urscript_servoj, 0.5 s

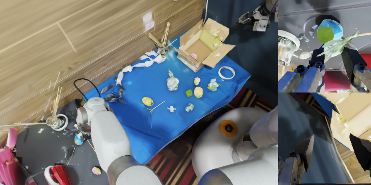R joints -111 -11 83 121 -15 8 -70, 444 -339 225, 38 -5 -92, 58 79 20, 54. L joints 126 27 -66 -77 10 11 52, 523 640 107, 24 48 -85, -96 24 -13, 23. Camera 192 471 897, 38 -22 -90, -61 -79 -6
servoj([-1.9365, -0.1990, 1.4409, 2.1069, -0.2625, 0.1454, -1.2250]) # right
rq_move(107) # right
servoj([2.1954, 0.4644, -1.1579, -1.3471, 0.1709, 0.1899, 0.9126]) # left
rq_move(190) # left

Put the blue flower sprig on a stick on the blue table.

servoj([2.1746, 0.4541, -1.1429, -1.5843, 0.2122, 0.3474, 0.9296]) # left
rq_move(255) # left
